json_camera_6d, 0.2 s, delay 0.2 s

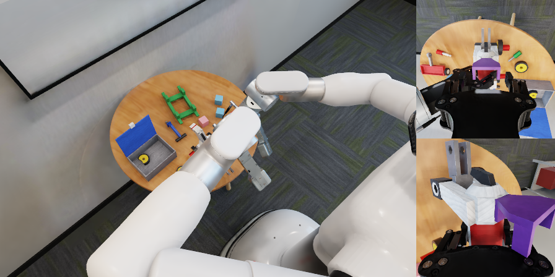R 20 38 932, -52 65 55, -53 26 -81, 40. L 43 43 834, -5 21 98, -74 65 -18, 62. Camera 932, 0 -50 -86
{"right": {"position": [0.020, 0.038, 0.932], "rotation": [0.668, 0.712, -0.216, -0.533, 0.256, -0.806], "gripper": 0.040}, "left": {"position": [0.043, 0.043, 0.834], "rotation": [0.672, 0.730, -0.126, -0.739, 0.649, -0.179], "gripper": 0.062}}

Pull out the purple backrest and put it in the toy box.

{"right": {"position": [0.020, 0.038, 0.932], "rotation": [0.668, 0.712, -0.216, -0.534, 0.256, -0.806], "gripper": 0.000}, "left": {"position": [0.042, 0.045, 0.848], "rotation": [0.672, 0.730, -0.124, -0.739, 0.650, -0.180], "gripper": 0.063}}
